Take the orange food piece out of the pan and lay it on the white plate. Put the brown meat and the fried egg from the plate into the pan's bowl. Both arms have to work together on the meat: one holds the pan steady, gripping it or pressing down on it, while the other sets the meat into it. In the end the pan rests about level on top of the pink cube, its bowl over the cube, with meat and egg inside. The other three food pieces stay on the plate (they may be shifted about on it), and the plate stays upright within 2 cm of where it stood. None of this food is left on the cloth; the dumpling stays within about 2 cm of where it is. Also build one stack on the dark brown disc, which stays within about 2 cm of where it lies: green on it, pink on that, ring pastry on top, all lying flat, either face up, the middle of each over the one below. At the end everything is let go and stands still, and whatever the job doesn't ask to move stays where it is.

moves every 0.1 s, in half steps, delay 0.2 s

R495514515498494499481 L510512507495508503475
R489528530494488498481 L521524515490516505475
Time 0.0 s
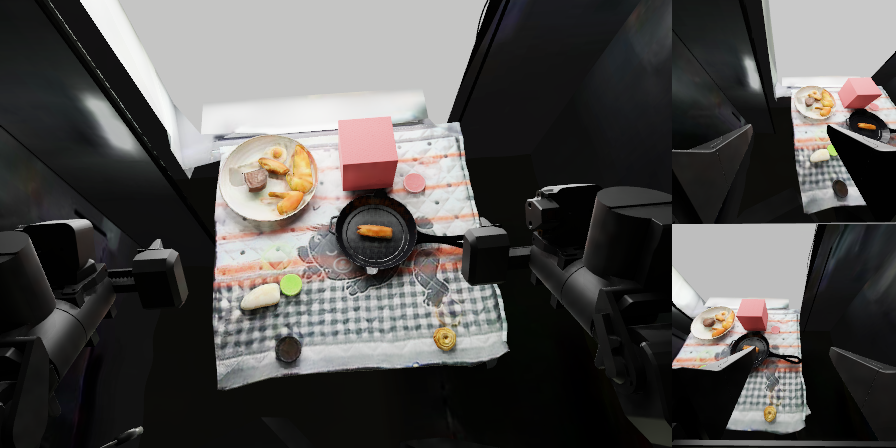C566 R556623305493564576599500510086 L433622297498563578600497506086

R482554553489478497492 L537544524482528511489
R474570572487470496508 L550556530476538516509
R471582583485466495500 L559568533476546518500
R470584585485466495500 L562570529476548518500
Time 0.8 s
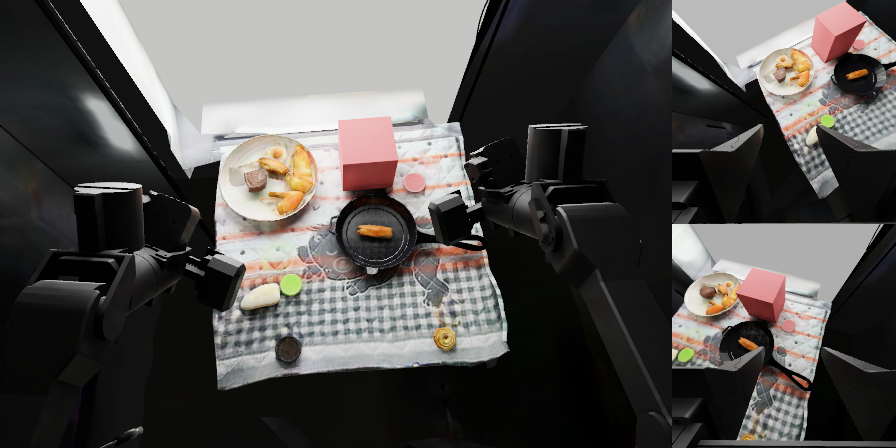C566 R548649330473577558590499543066 L450644306516583554591509459061

R471580581486466490500 L566580501478552510500
R472578579488468490500 L566580497479554508500
R479558561492476491500 L563578492481552507500
R485542543495482494500 L560576489482548505500
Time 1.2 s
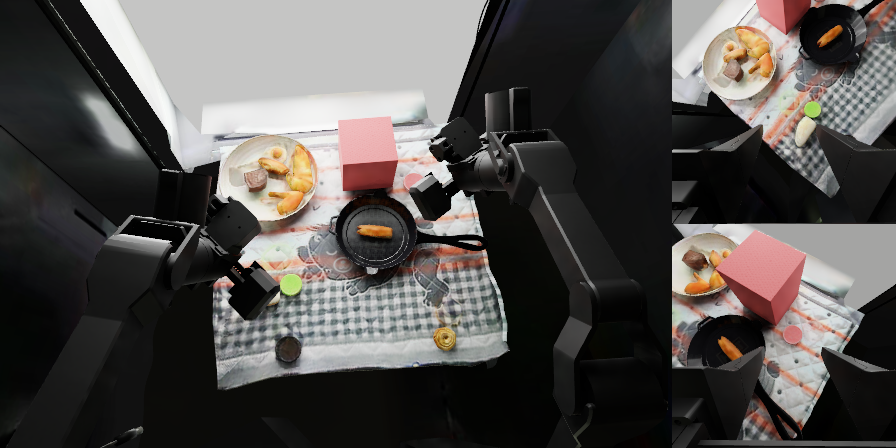C566 R542666347467584542577499564066 L464660308525592532570506429061

R494518521497492497500 L545556491486536504500
R498504508 L533540493491526503500
L516516496496514501500
L506504500
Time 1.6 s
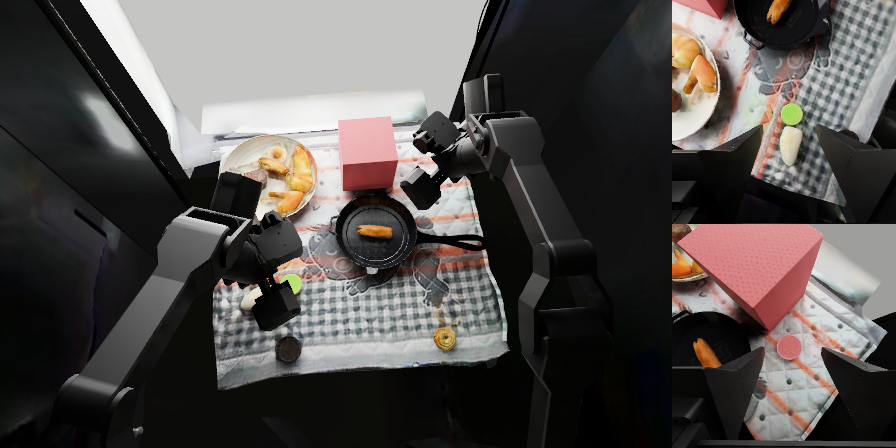C566 R539674354465587535570499572066 L475674305528595512545498411061

hold
hold
hold
hold
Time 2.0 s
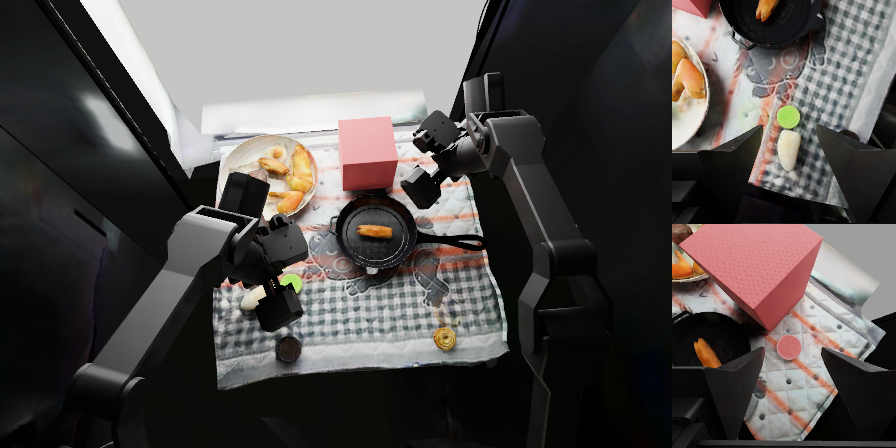C566 R539674354465587535570499572066 L476676305528595510542497409061

L504514499501506502500
L509528498500512506500
L509548497498514508500
L509556497496512507500
L506544500499506504500
L504532499
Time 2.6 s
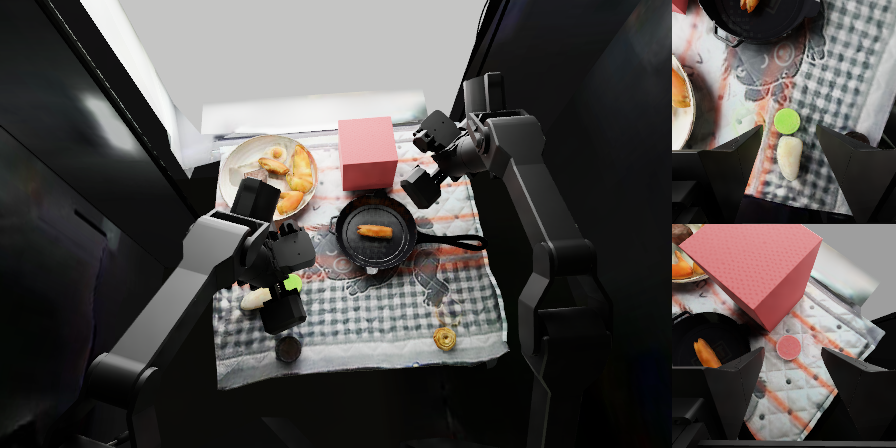C566 R539674354466587535570499572066 L478682304526596507535498406061

L502522501
L504520501
L502510501
hold
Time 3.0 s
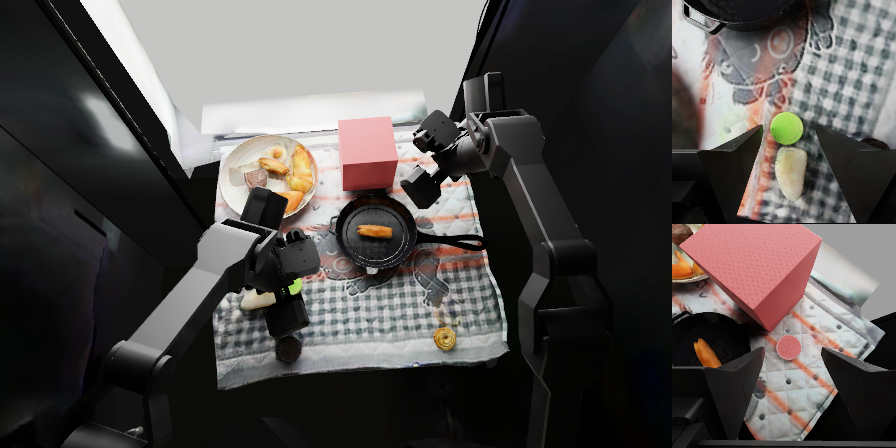C566 R539674354466587535570499572066 L478688304525597507533498406061

L498500499500500500495
L499502498500500500495
L501502498500502500495
L500500500500500500495
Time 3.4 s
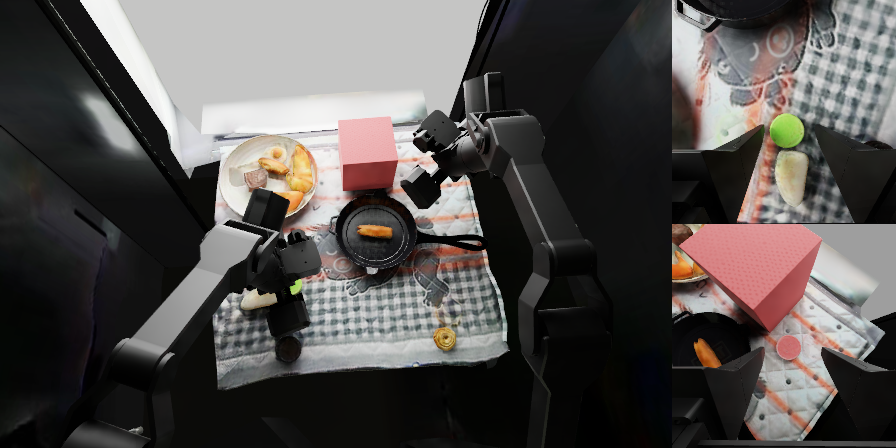C566 R539674354466587535570499572066 L479690304525597506533498406056

L500500500500500500495
L500500500500500500495
L500500500500500500495
L500500500500500500495
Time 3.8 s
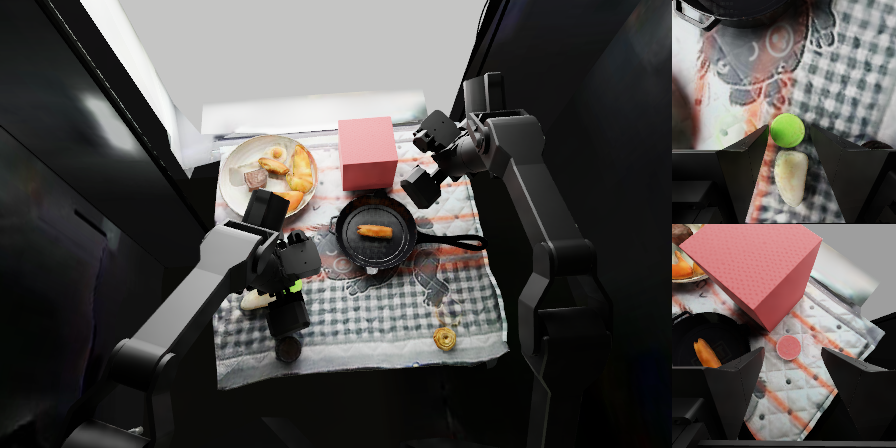C566 R539674354466587535570499572066 L479690304525597506533498406047

L500500500500500500495
L500498500500500500495
L500500500500500500495
L500500500500500500495
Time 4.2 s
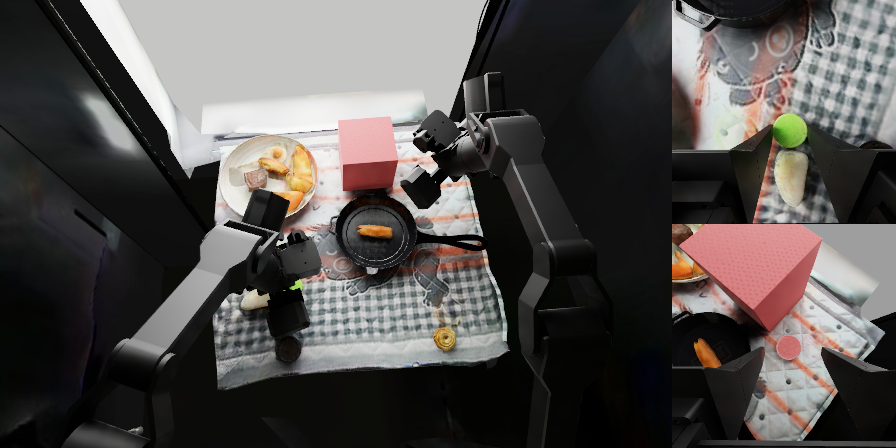C566 R539674354466587535570499572066 L479690304525597506533498406038

L500500500500500500495
L502482499500500500508
L504466499
L504456501
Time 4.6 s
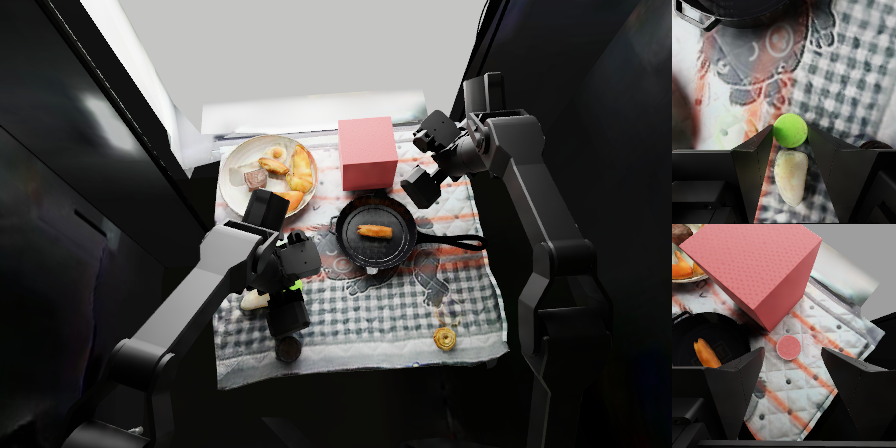C566 R539674354466587535570499572066 L479689304525597506533498406037

L504456501
L502472501
L500490500
hold
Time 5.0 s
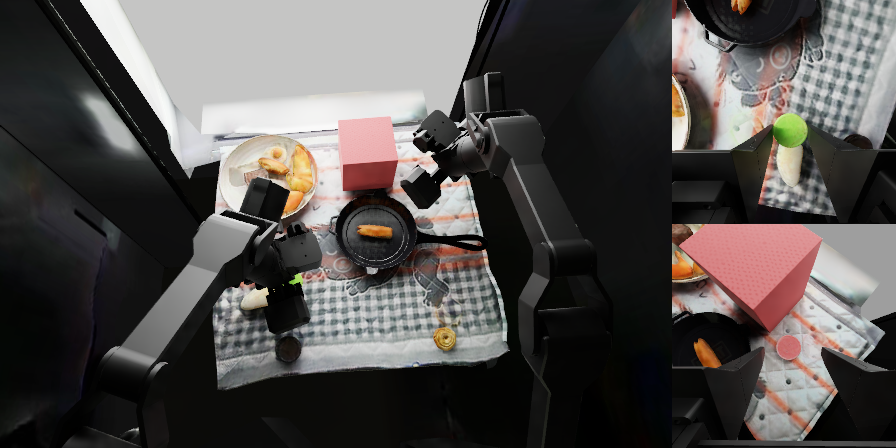C566 R539674354466587535570499572066 L479681305525597506532498405037

hold
L500496479498492499500
L498490460498482499500
L495488425498466499500
L494488402500454500500
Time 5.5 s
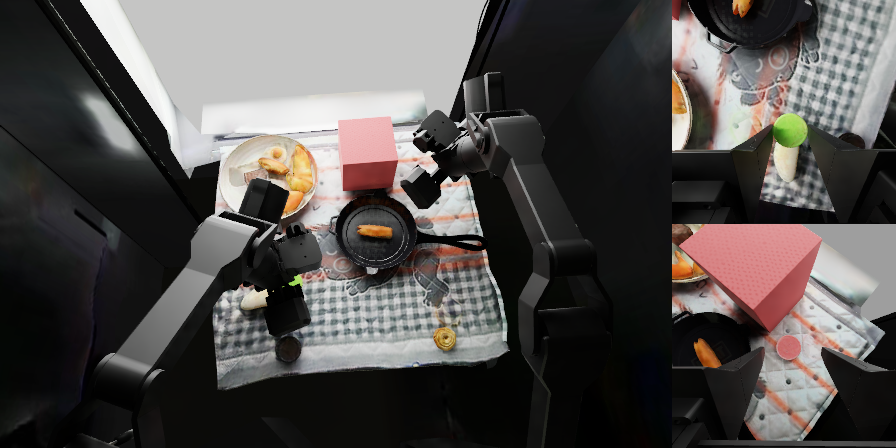C566 R539674354466587535570499572066 L479680302525597507536497407037

L495506394500452500500
L495522398501454498500
L500534439501470498500
L503538478500488500500
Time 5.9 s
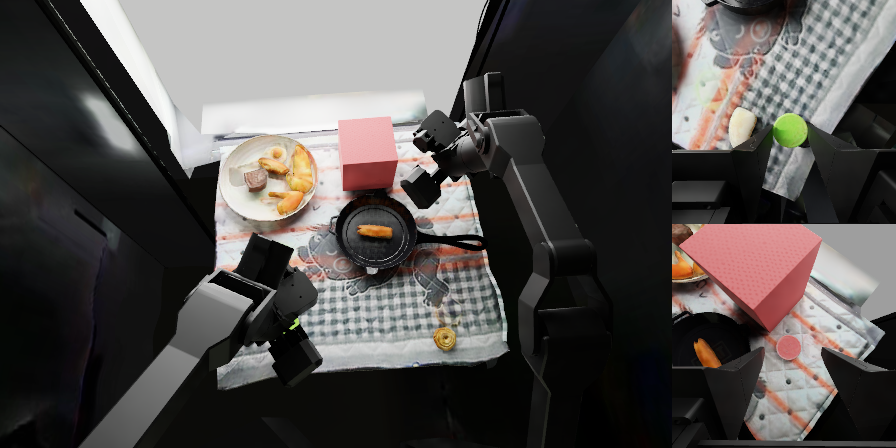C566 R539674354466587535570499572066 L478679283521597514562498421037

L502532499
L502526501
L502512501
L500504500
